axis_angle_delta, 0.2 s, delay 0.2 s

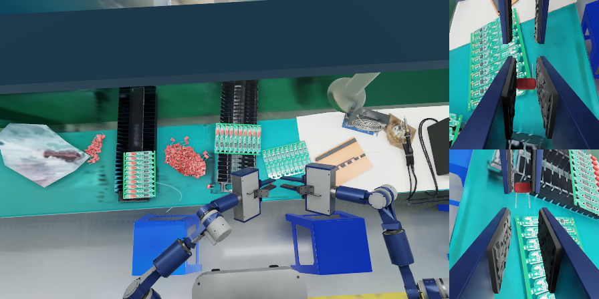R 567 -127 72, 29 72 -63, 91 0 42, 21. L 565 -78 72, 29 -72 -63, -91 0 -42, 15. Camera 446 88 1162, 22 -1 -97, -6 -100 0

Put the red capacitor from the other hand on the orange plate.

right position: 0.3 2.3 -1.1; rotation: 0.22 -0.95 0.20 0.3; gripper: 2.2
left gripper: 0.0
